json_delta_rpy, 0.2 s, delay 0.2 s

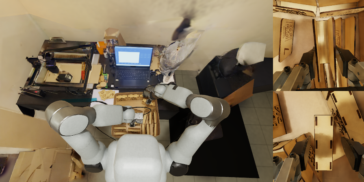R 428 -86 103, 8 19 -98, 92 -40 0, 51. L 232 20 134, 0 -11 -99, -100 0 0, 29. Camera 71 13 1158, 39 0 -92, 3 -100 2

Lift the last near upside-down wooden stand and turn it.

{"right": {"position": {"x": 0.0, "y": -0.4, "z": -9.7}, "grip": 0.52}, "left": {"position": {"x": -0.2, "y": -0.4, "z": -11.0}, "rotation": {"roll": -0.1, "pitch": 0.1, "yaw": 0.0}, "grip": 0.18}}
